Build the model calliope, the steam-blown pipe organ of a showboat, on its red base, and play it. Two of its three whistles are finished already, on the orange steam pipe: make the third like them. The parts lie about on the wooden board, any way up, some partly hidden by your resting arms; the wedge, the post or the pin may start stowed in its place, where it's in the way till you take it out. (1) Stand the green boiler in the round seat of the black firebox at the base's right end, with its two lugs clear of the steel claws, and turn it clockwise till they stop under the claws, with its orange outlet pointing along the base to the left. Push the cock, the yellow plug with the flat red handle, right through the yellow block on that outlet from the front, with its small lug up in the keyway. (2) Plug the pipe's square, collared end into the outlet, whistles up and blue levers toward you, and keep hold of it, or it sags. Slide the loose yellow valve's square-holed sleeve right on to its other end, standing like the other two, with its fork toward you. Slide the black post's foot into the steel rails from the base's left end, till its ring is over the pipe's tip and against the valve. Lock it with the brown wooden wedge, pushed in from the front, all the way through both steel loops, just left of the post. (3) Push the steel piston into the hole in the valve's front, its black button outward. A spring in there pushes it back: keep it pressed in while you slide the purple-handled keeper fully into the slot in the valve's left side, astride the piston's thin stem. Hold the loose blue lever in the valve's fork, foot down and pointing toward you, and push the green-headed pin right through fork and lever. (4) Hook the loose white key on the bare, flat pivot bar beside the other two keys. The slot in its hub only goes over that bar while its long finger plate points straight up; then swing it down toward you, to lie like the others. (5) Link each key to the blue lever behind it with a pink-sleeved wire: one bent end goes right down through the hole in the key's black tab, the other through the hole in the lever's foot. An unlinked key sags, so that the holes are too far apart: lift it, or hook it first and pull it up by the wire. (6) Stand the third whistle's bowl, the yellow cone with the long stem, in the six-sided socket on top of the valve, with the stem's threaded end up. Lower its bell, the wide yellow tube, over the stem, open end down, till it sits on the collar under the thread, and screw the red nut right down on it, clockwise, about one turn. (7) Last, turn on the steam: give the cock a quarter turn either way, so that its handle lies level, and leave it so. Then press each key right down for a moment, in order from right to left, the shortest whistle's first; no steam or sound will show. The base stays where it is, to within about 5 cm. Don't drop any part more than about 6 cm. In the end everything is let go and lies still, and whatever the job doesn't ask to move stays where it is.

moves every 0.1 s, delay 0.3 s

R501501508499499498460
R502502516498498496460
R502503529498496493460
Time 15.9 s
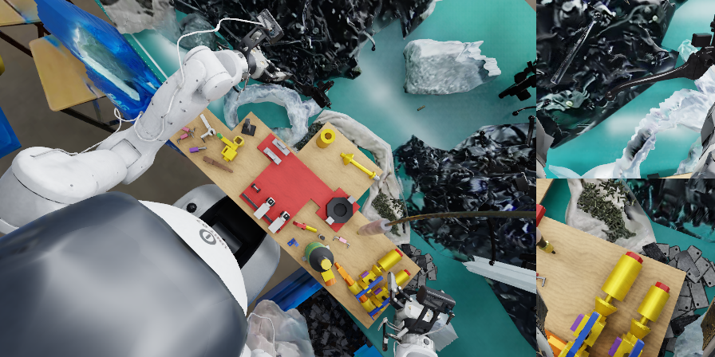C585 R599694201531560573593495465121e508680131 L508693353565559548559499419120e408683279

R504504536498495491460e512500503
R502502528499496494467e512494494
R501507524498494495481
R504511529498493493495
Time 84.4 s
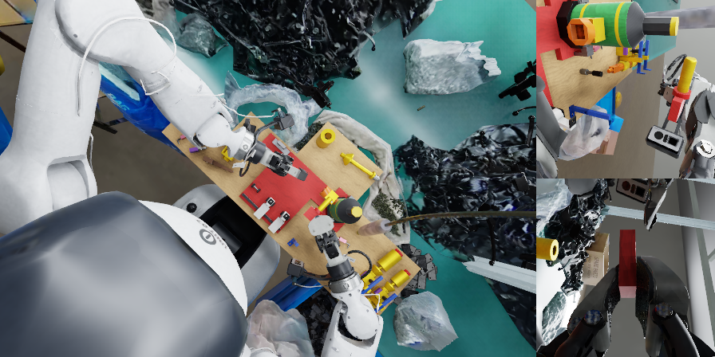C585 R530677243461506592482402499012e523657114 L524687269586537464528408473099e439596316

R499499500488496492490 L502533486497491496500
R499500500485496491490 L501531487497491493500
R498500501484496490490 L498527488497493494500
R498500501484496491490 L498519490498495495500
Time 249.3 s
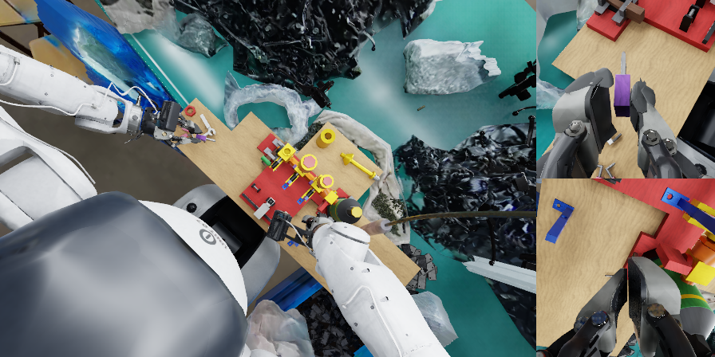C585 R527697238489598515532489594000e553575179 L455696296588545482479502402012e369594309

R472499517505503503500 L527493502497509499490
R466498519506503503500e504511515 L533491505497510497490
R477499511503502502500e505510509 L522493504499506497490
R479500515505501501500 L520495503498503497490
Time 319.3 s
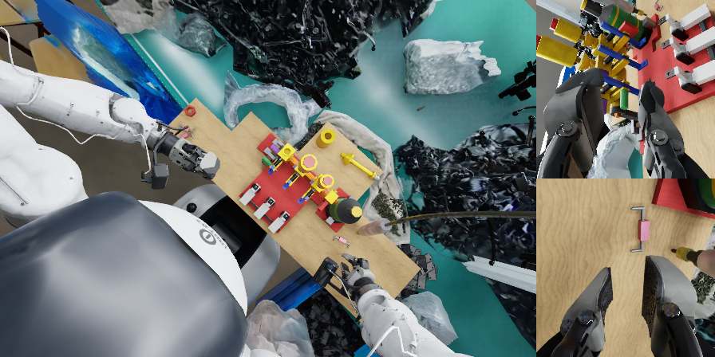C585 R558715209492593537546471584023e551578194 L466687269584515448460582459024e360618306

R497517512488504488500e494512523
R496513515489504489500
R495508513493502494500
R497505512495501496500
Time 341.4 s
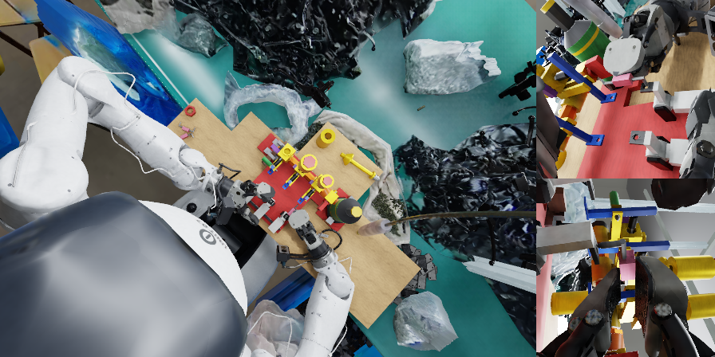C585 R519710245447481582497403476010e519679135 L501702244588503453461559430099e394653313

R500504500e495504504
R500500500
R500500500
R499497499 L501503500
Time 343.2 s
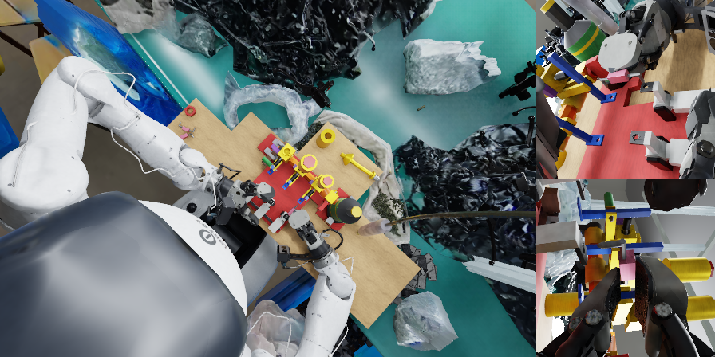C585 R519708245446481582497403475010e519679135 L501702244588503453461559430099e394653313

R499505502
R499505501500501500490
R499504500
R499503500
R499503500
R500503500
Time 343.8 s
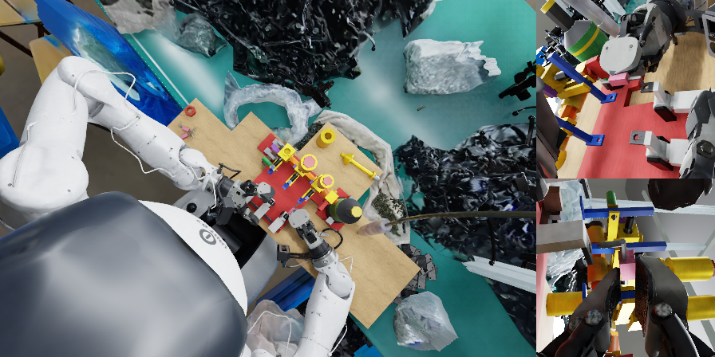C585 R519709245446481582497403475010e519680136 L501702244588503453461559430099e394653313

R500503500
R499503501
R499503501e495504503
R499504500e495504503
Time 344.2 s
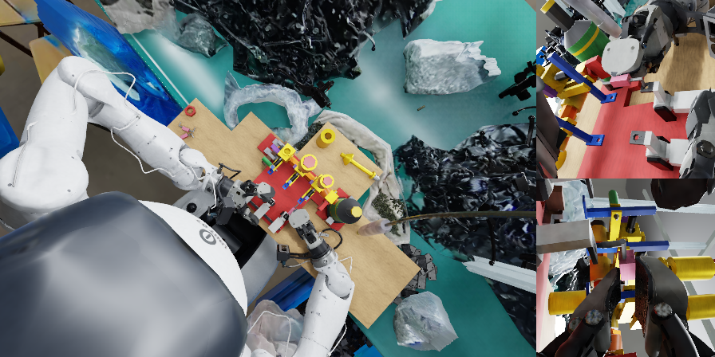C585 R519709245447481582496403475010e518680136 L501702244588503453461559430099e394653313

R500500500
R500500500
R498498500 L500502501
R498497500 L500503502
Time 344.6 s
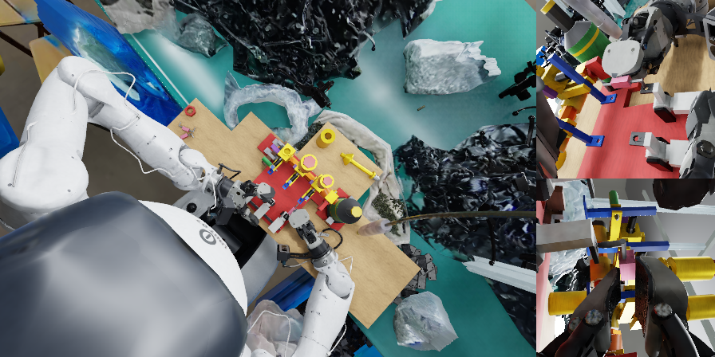C585 R519709245446481582496403475010e518680136 L501701244588503453460559429099e394653313

R499498499 L500502501
hold
hold
hold
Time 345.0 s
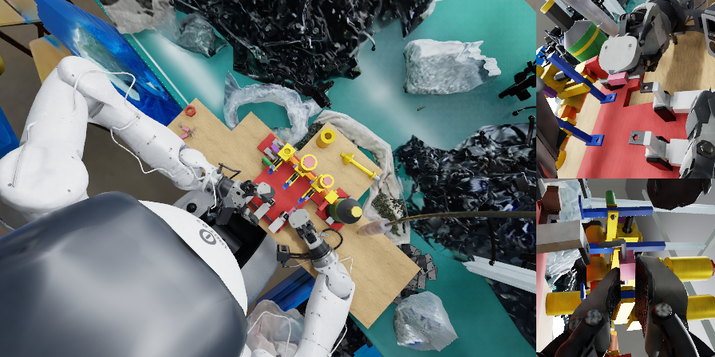C585 R519708245446481582496403475010e518680135 L501702244588503453460559430099e394653313

R499499499
R499498499500500499490
hold
hold
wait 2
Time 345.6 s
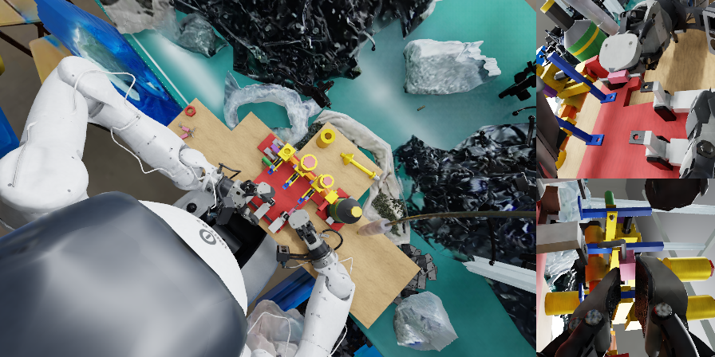C585 R519708245446481582496403475010e518679135 L501702244588503453461559430099e394653313

R501503500
R502505501499500500490
R502504501
R500503501
R499503500
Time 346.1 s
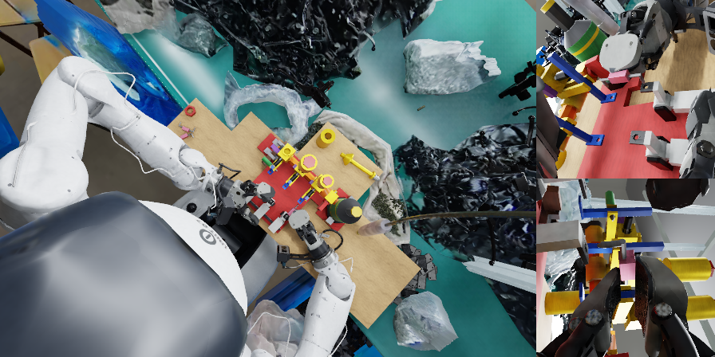C585 R519708245446481582496403475010e518679135 L501702244588503453461559430099e394653313

R499502500
R499502501
R500503501
R500503500
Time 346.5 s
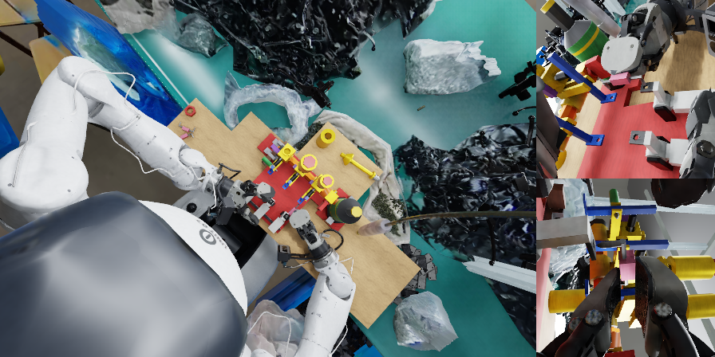C585 R520709245447482583496403476010e519680135 L501702244588503453461559430099e394653313

R500503500e495503503
R499502501e494504503
hold
hold
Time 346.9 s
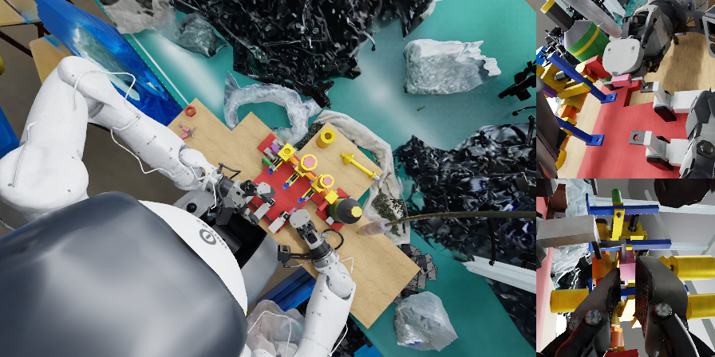C585 R520710245446482582495403476010e518680136 L501702244588503453461559430099e394653313

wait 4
R500502500
R501503500
R501504500
R500500500
R500500500 L501502502
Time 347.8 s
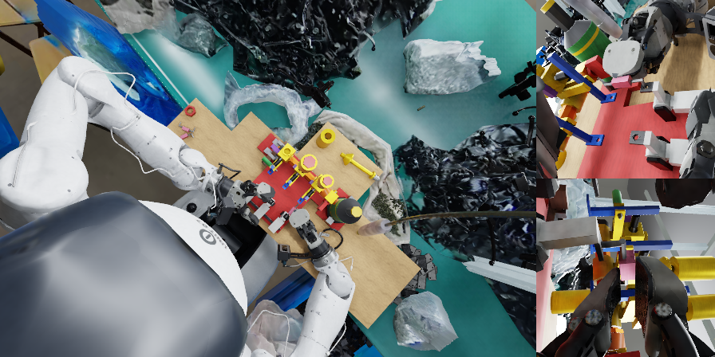C585 R520710245446482582496403476010e517681137 L501702244588503453461559430099e394653313

R499496500 L502504503
R499495500 L501502502
R500496500 L501500501
hold
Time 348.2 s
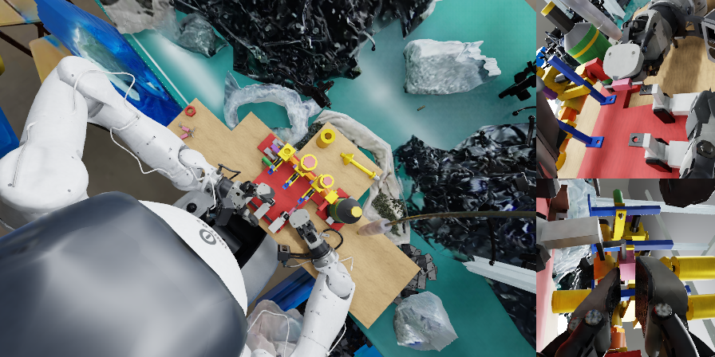C585 R519710245446482582496403476010e517681136 L501702243588503453460559430099e394653313

hold
R500496500
R499495500
R499495499500500499490
R499495499
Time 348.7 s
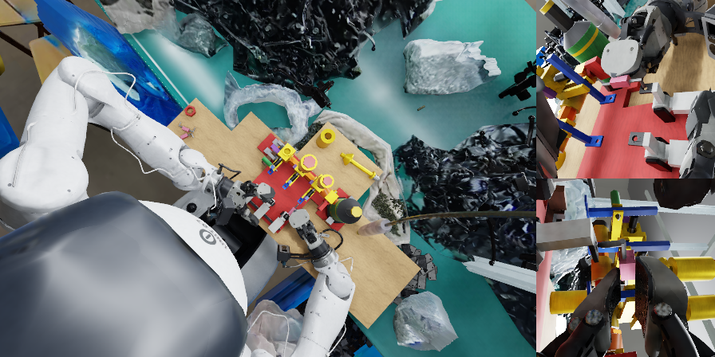C585 R519709245446482582496403476010e517680136 L501702243588503453460559430099e394654313

R500497500
hold
hold
hold
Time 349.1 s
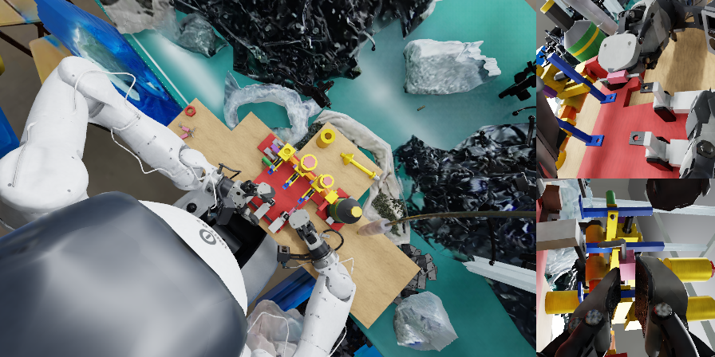C585 R519707245446482582495403476010e517680135 L501702244588503453460559430099e394654313

R500502502499501499490
R501504503
R500503502
R500503501
R499503501
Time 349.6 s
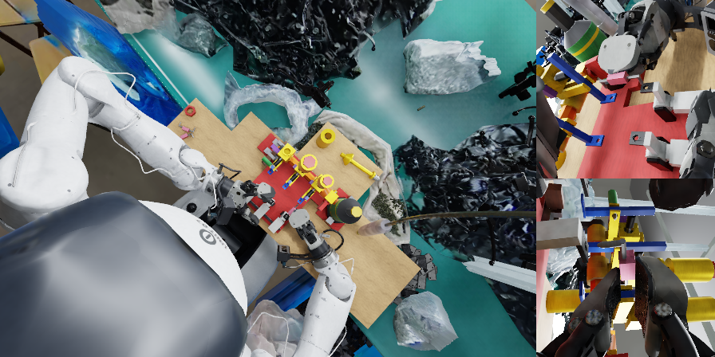C585 R519708245447483583494403477010e517680135 L501702244588503453460559430099e394654313

R500503501
R500503500
R500503500
R499502501
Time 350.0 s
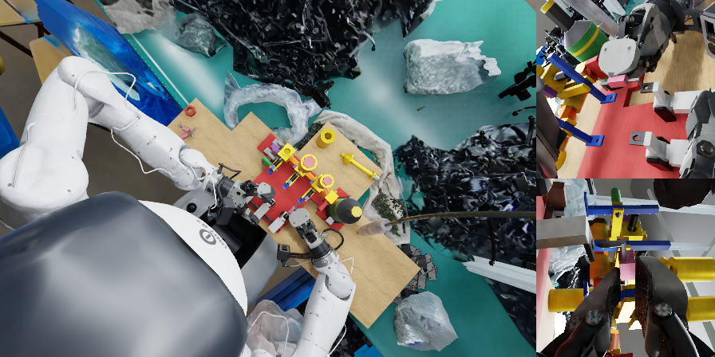C585 R519709246447484583494403477010e517680135 L501702244588503453460559430099e394654313

R499503500
R499503500
R499503500
R499503500
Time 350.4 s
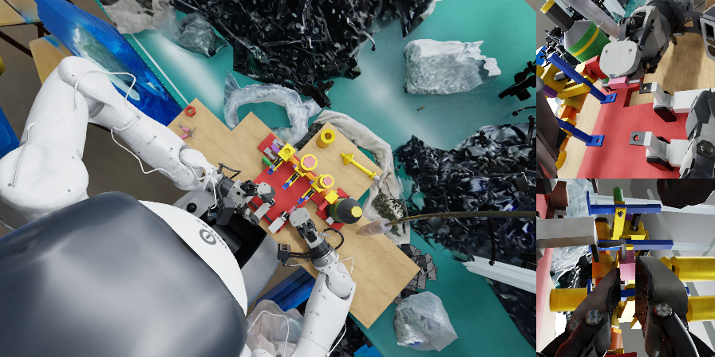C585 R520710246447484583494403477010e517681136 L501702244588503453460559430099e394654313

R499502500
R498502500
R498501500
R498501500
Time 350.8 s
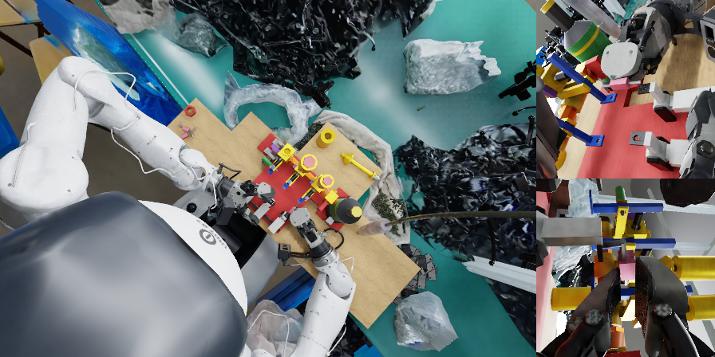C585 R520710246447484583493403477010e517681136 L501702244588503453460559430099e394654313

R498501500
R498501500
R498501500
R498501500
R498501500
R497501500
R497501499
R497501499
R498501500
R498498499499499500490
R498496499
R499494499499500499490
R501492500
R501494499
